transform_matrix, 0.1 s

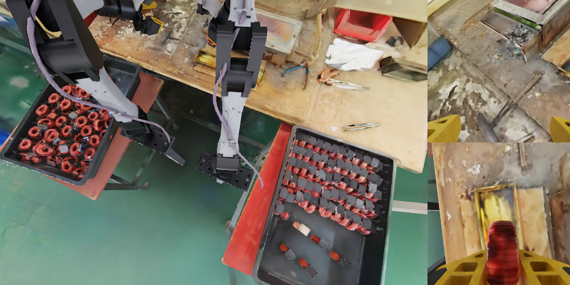R 414 53 150, -2 43 -90, 99 -9 -6, 18. L 396 276 177, 70 -48 -53, -67 -70 -26, 69. Camera -77 -168 654, 23 12 -96, 41 -91 -1
right matrix: 0.108 0.994 -0.016 0.414 0.899 -0.091 0.429 0.053 0.425 -0.061 -0.903 0.150; gripper: 0.018
left matrix: 0.246 -0.666 0.704 0.396 -0.533 -0.700 -0.475 0.276 0.809 -0.258 -0.527 0.177; gripper: 0.069

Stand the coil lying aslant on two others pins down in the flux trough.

right matrix: -0.022 0.999 -0.025 0.412 0.948 0.029 0.318 0.026 0.318 -0.017 -0.948 0.118; gripper: 0.000
left matrix: 0.630 -0.369 0.683 0.358 -0.250 -0.929 -0.272 0.326 0.735 0.000 -0.678 0.154
